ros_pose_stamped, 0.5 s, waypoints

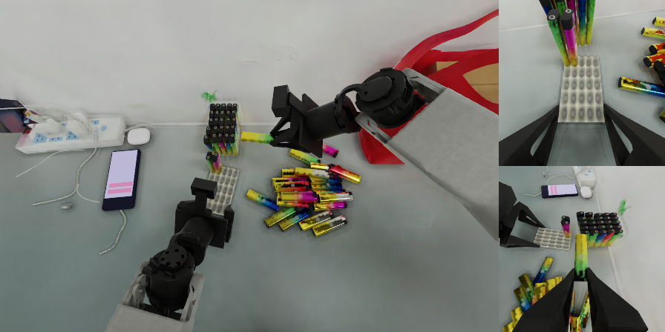R 545 -5 122, 15 69 -71, 99 -14 8, 21. L 431 135 13, 70 -15 -70, -22 -97 -1, 69. Camera 287 50 532, 43 0 -90, -1 -100 -1
right_pose: {position: {x: 0.5454, y: -0.0049, z: 0.1222}, orientation: {x: -0.690, y: -0.616, z: -0.310, w: 0.221}}
right_gripper: {position: 0.0208}
left_pose: {position: {x: 0.4305, y: 0.1346, z: 0.0132}, orientation: {x: 0.915, y: -0.105, z: 0.386, w: 0.038}}
left_gripper: {position: 0.0689}

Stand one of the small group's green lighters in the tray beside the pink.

right_pose: {position: {x: 0.5367, y: 0.0077, z: 0.1360}, orientation: {x: -0.328, y: -0.863, z: -0.377, w: 0.070}}
right_gripper: {position: 0.0110}
left_pose: {position: {x: 0.4283, y: 0.1338, z: 0.0111}, orientation: {x: 0.918, y: -0.102, z: 0.380, w: 0.040}}
left_gripper: {position: 0.0646}
